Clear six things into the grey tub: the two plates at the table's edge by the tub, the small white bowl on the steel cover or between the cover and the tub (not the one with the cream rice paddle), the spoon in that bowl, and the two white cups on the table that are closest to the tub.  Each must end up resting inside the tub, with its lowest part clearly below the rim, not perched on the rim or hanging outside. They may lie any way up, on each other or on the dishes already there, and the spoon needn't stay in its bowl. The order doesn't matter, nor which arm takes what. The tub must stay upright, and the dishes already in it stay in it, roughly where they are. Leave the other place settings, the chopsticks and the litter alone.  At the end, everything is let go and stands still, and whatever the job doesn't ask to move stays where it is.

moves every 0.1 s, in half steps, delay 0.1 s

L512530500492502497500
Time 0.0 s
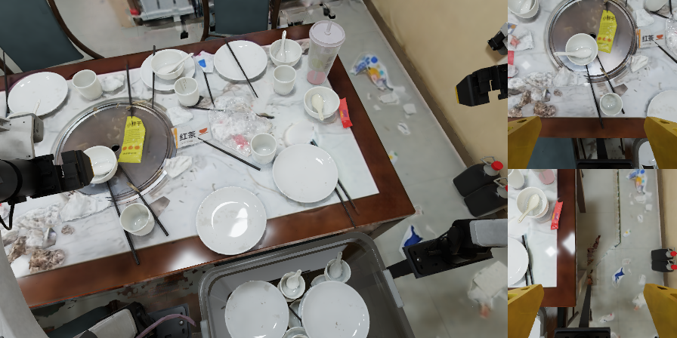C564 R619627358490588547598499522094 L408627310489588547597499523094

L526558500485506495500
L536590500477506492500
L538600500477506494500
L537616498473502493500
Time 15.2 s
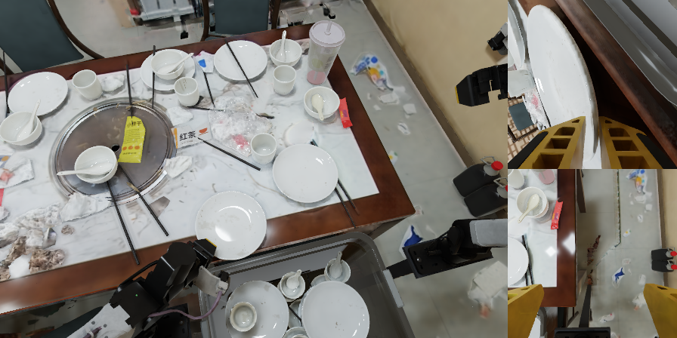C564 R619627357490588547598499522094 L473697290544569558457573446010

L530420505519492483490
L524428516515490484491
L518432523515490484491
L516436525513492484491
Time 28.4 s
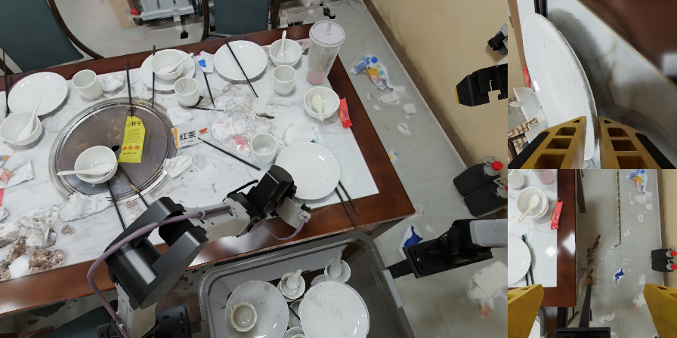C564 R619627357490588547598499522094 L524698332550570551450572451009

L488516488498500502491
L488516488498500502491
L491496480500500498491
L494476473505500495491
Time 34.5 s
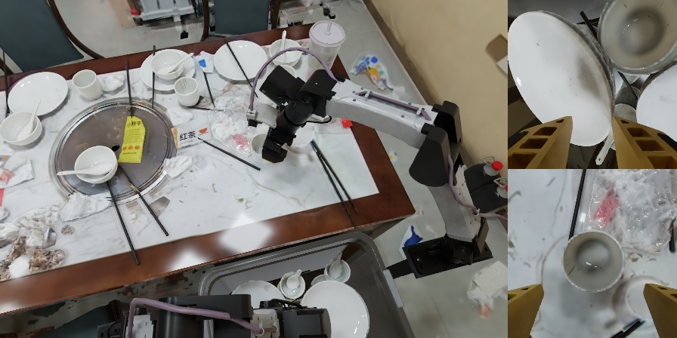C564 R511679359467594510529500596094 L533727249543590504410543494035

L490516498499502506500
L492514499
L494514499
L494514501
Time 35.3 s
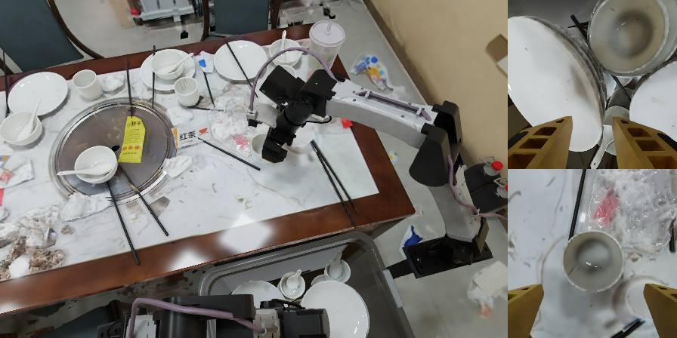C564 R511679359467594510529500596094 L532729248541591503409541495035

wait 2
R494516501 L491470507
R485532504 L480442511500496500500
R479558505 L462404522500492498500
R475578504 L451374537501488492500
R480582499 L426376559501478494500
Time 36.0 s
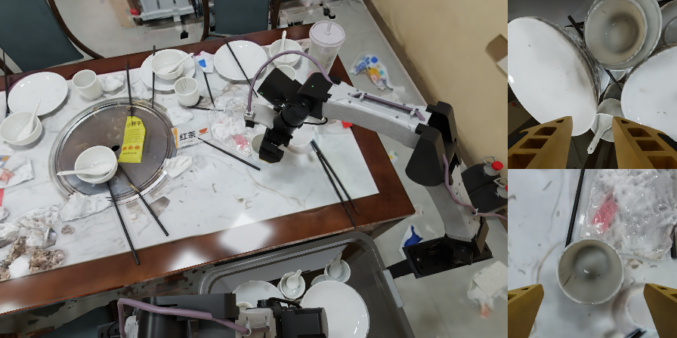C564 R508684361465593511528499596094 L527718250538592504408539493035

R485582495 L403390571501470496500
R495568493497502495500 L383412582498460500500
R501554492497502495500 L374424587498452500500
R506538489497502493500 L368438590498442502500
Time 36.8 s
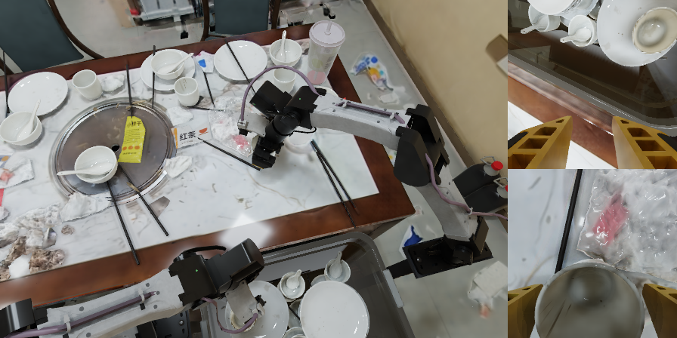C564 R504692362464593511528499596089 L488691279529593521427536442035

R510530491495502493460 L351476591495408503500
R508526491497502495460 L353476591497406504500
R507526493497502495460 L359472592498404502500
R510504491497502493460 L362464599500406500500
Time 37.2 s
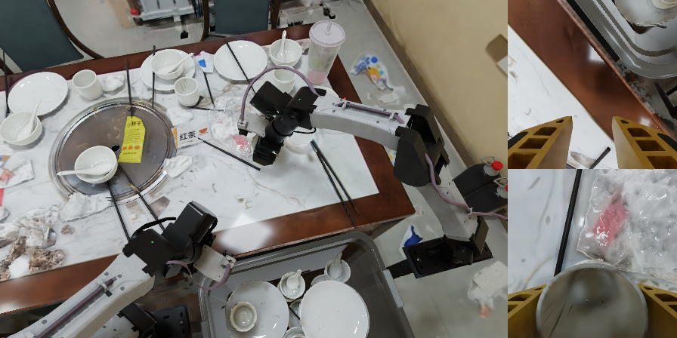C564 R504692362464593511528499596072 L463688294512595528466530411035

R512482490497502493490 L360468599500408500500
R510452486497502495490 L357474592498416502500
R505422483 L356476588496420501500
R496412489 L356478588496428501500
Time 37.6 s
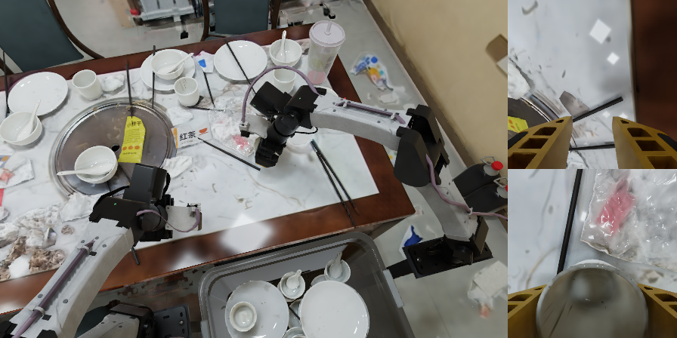C564 R507692359470595507529502596072 L442685309500596528507528404035

R484404497508500511490 L356480590496432501500
R483416505510500512490 L358482586496438501500
R484426510510500512490 L358484584496444501500
R484434512512502514490 L375486573498452502500
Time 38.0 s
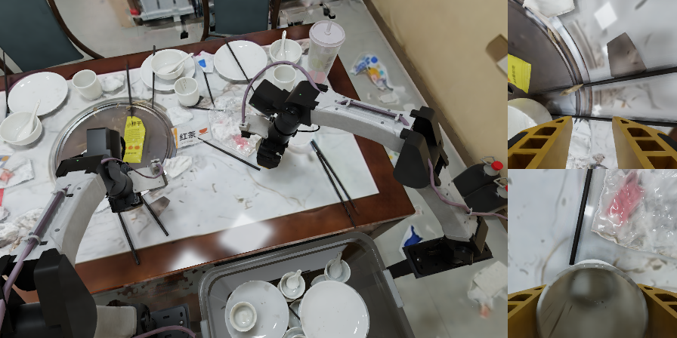C564 R508687357472596506528503596072 L416683327490597521544523413035

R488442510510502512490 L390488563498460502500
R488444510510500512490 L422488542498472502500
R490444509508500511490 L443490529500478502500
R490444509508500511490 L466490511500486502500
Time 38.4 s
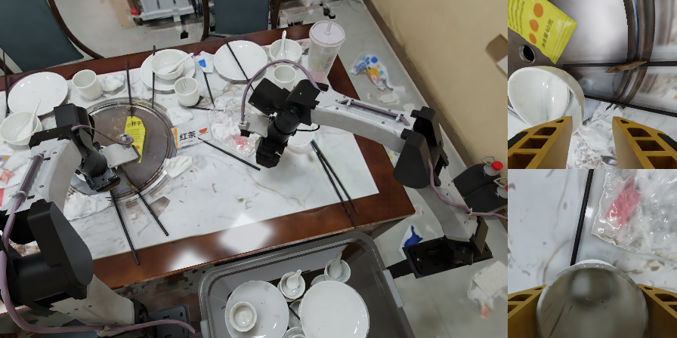C564 R507687357471596506529503596072 L402683337487598518557522421035

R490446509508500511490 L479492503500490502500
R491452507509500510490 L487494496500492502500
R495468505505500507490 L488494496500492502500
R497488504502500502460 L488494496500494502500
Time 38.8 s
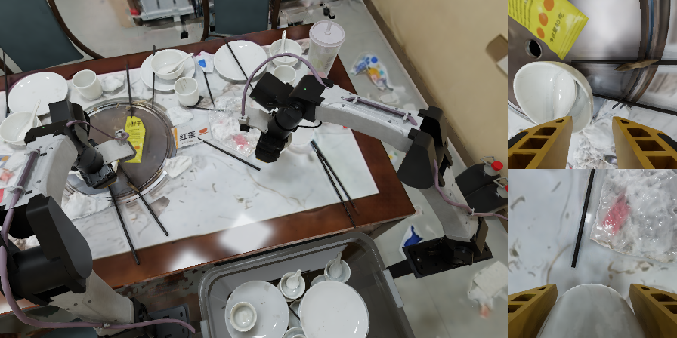C564 R506680358467594509529501596060 L401683338487597518558522422035

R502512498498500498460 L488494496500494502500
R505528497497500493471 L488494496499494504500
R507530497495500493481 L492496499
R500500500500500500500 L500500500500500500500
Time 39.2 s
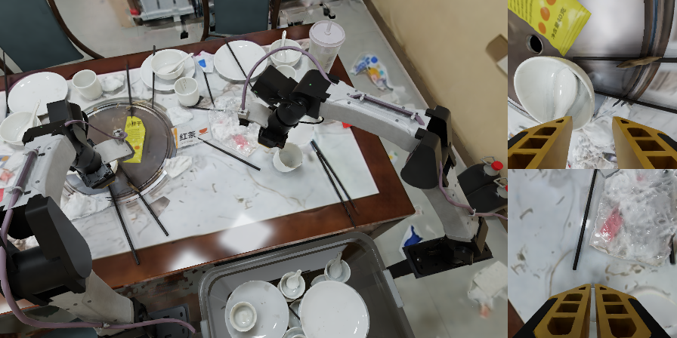C564 R505676358464593511529500596001 L400682337486597518560523423035

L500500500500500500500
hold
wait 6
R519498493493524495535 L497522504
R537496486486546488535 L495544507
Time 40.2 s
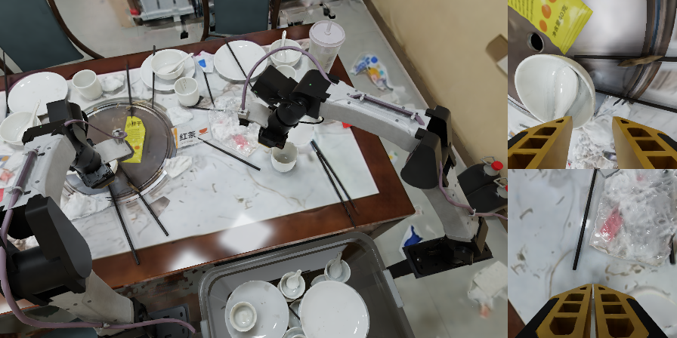C564 R505676358464593511530500596007 L400682337486597518560523423035

R558498477479576482540 L493568507
R565492476479596482538 L496586497492502497500
R562490482485600483540 L500576488490502496500
R561498484486598484529 L502556486492502497500
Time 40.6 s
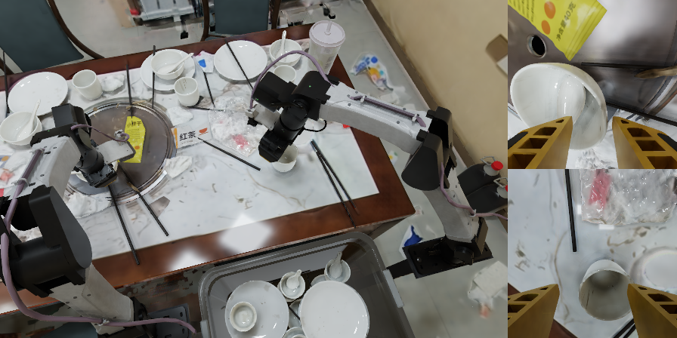C564 R514678354480597510559504580071 L397690341485597520560525424035

R546508491492578489516 L505532485
R534512493495562491506 L506522487
R525508494499538494500 L507520485494502497491
R519502495499522494500 L507520485494502497491
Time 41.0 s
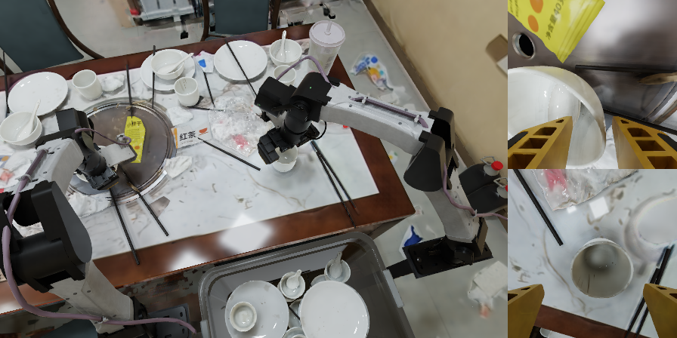C564 R519679352489599511585503553093 L397693341485597519561525424033

R515498496501512496500 L506520487494502497468
R511496498501506496500 L507520485494502497473
R511496498 L506518489496502499493
R510496500 L508516489496502497495
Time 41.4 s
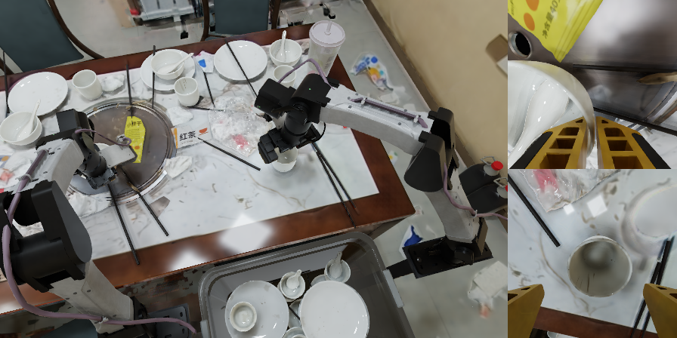C564 R520679352492599511588502547093 L397693341485597519561525424005

R506496501 L508516487494502497495
R504496501 L509514485494502497495
R502496498 L509494485494502497495
R502496498 L511472484494502497495
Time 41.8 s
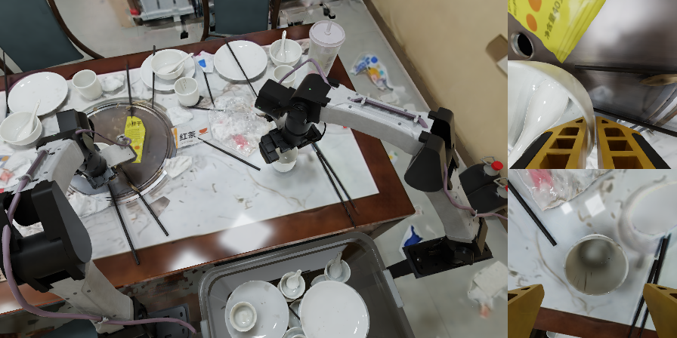C564 R521679352492599512588501547093 L397694341484597520561525425005

L515444484
L516418488
L513410504508502503495
L511404520517502505495
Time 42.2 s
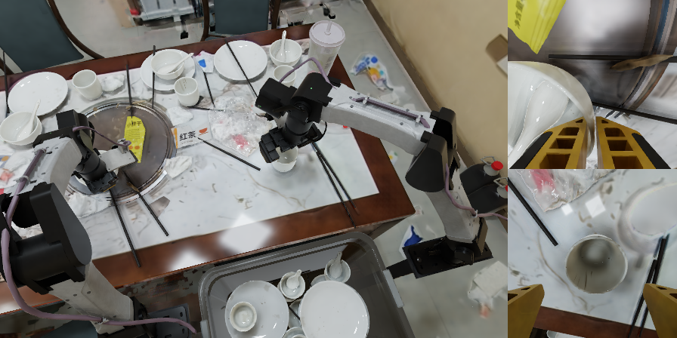C564 R521678352492599512588501547093 L400691333489599507562512422005

R500504500 L503410533523502508495
R500504500 L498418536525500508495
L498428536523502508495
L500434535521502508495
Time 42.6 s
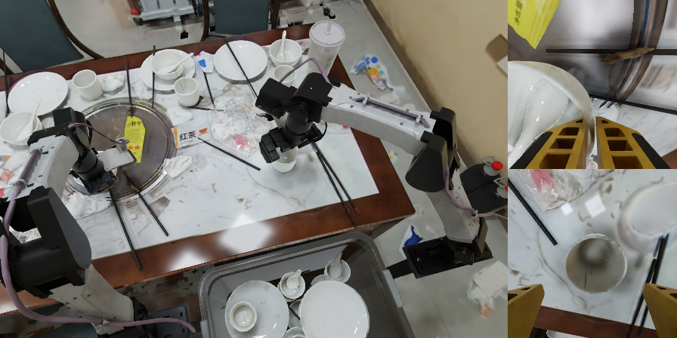C564 R521678352492599512588501547093 L400689333489599508562513422005

L500434535521502508495
L501434533521500508495
L501442529519500507495
L503462519512500504495
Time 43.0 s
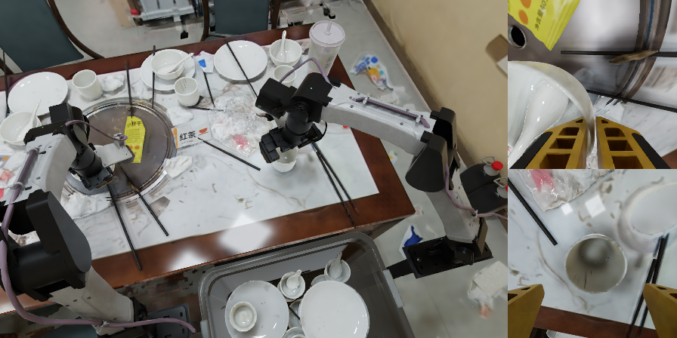C564 R521678352492599512588501547093 L400684336487598514561519423005

L501486508
hold
L500506498
L498506498
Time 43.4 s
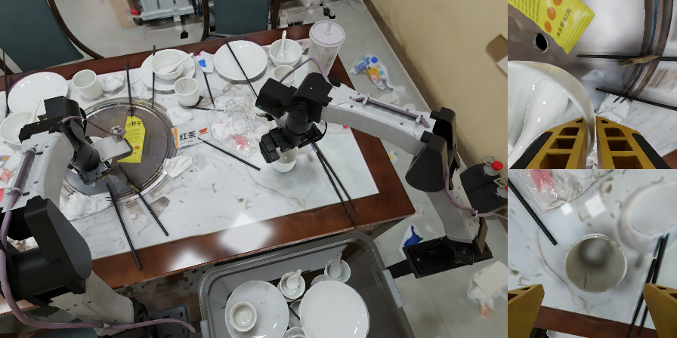C564 R521678352492599512588501547093 L400679337486597518561523424005

L498506498
L500506500
L500506498
L500506498
L498506500
L500506500
L500506500
R500520502 L530506481498510500495
R499538506502502500500 L561506461498518500495
R503564507 L600506433498532500495
R510580504 L619496420502540500495
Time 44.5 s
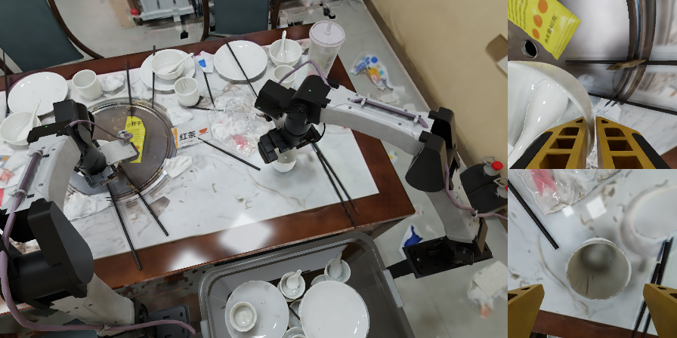C564 R520681353491599513588502547093 L406681334487598516557521421005

R511576506 L629490416504550501495
R511572506 L636494413504556501495
R513558506 L639504407502562500495
R516550503497502493500 L639508405500566498495
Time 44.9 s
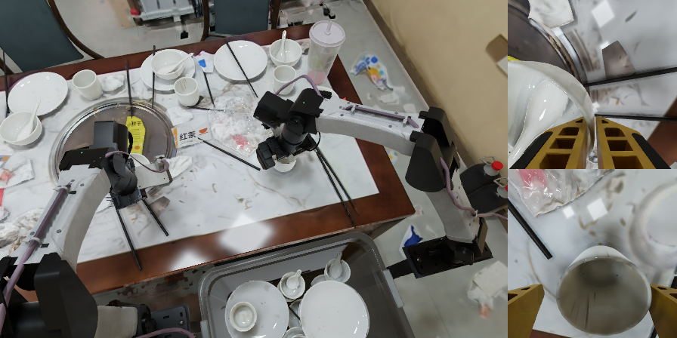C564 R519690353489599514588503547093 L428679321491597521534522409005

R516540503497502493500 L637510405498574498495
R514534502497502493500 L638514403498578498495
R514530502497502493494 L638518399496584499495
R514530500497500493494 L635520396496586499495
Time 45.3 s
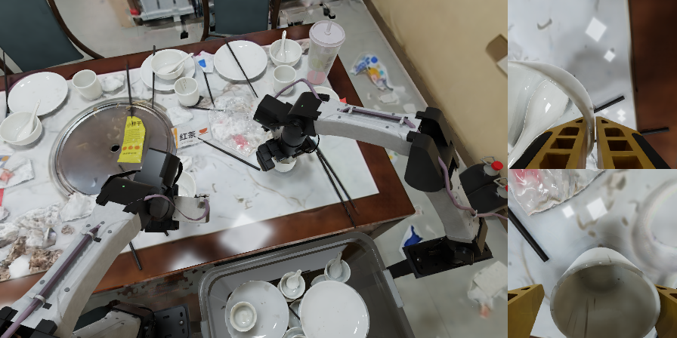C564 R519692353490599513588503547092 L453679307500597524494524403005

R512528500497500495460 L633524396496588501495
R512528500497500495460 L631526396496588501495
R512524500497500495460 L630530398496586501495
R512524500497500495460 L628536401496584501495
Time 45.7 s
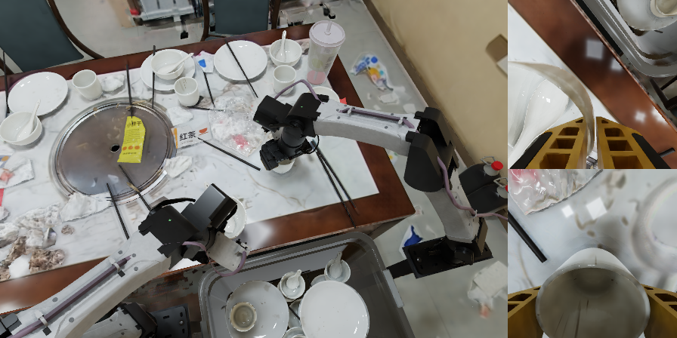C564 R519693353490599513588502547073 L478680292512597522448525419005

R512502498497500495460 L625544403493578505495
R513480496 L627540405495574503495
R511452492 L634536413498568500495
R506424489 L638536415499564496495
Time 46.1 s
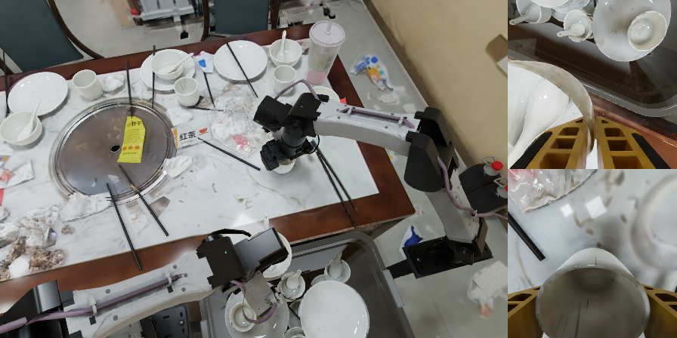C564 R522692352495599511588499547073 L503688274518598513415522452005

R487414496505500509490 L631548416498556498495
R478416498508502513490 L623560417496550499495
R482432501506502511490 L614578423496542499495
R484442499506500511490 L607592428496534499495
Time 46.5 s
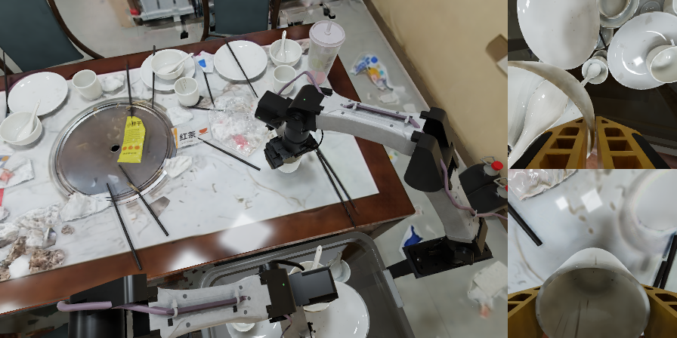C564 R523687351497599510589498546073 L523696262521597508406523475005

R480450501508500513490 L585606441498526502495
R484456499506500511490 L567614450498522502495
R486456500506500511490 L542608466498516502495
R484456499506500511490 L526602478498512502495
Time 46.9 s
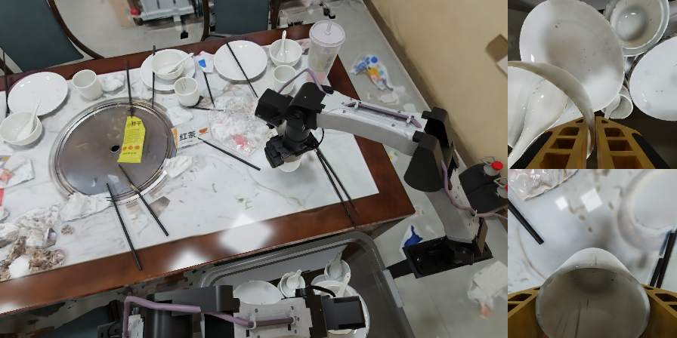C564 R523686351497599510589498546073 L538714253523597505404523487005

R486458500507500509490 L512578488498508502495
R488460500507500509490 L506560491496506501495
R494466501505500507490 L503538492496506501495
R499476504 L503526492496506499495
